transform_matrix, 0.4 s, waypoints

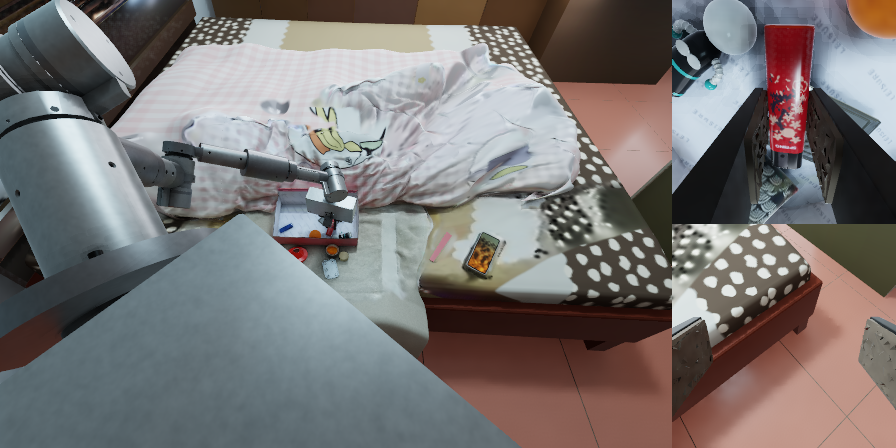R 729 -409 272, 74 -1 -68, -1 -100 0, 78. L 549 499 38, 11 9 -99, -43 90 4, 19. Base. Head 42 53. Camera 68 41 914, 45 41 -80, 67 -74 0
right matrix: 0.677 -0.012 0.736 0.729 -0.011 -1.000 -0.006 -0.409 0.736 -0.004 -0.677 0.272; gripper: 0.078
left matrix: -0.894 -0.435 0.107 0.549 -0.426 0.900 0.093 0.499 -0.136 0.037 -0.990 0.038; gripper: 0.019
base: 0.000 0.000 0.000
head: 0.729 0.924

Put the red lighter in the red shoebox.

right matrix: 0.679 -0.014 0.734 0.729 -0.012 -1.000 -0.008 -0.409 0.734 -0.003 -0.679 0.272
left matrix: -0.897 -0.428 0.107 0.546 -0.421 0.903 0.085 0.492 -0.133 0.032 -0.991 0.045; gripper: 0.034
base: 0.000 0.000 -0.001
